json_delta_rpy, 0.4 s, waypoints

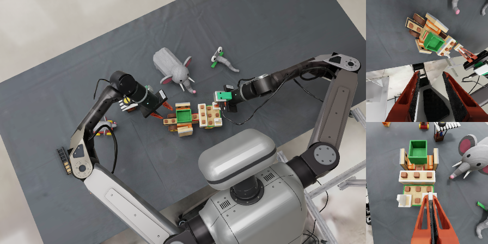R 350 -137 170, 26 59 -76, 91 -41 -1, 5. L 400 75 267, -44 -36 -82, 13 -93 34, 42. Camera 151 139 1281, 18 -10 -98, -49 -87 0

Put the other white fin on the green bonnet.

{"right": {"position": {"x": 0.4, "y": -0.1, "z": -4.2}, "rotation": {"roll": -0.1, "pitch": -0.3, "yaw": 0.1}, "grip": 0.00}, "left": {"grip": 0.44}}
